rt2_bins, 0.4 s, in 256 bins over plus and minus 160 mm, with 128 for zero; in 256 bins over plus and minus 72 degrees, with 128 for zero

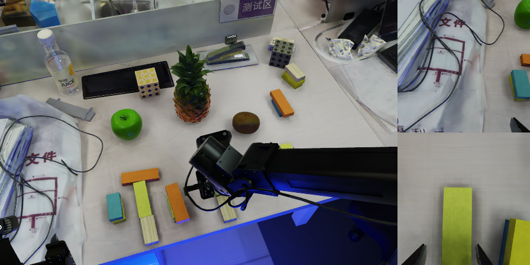R 331 -82 39, 50 1 -87, 2 -100 0, 40. L 234 285 164, 82 1 -57, 1 -100 0, 87. Camera 3 52 720, 56 -15 -82, -27 -96 0

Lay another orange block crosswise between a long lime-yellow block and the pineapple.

0 78 176 166 128 128 133 120 128 128 128 128 128 128 1
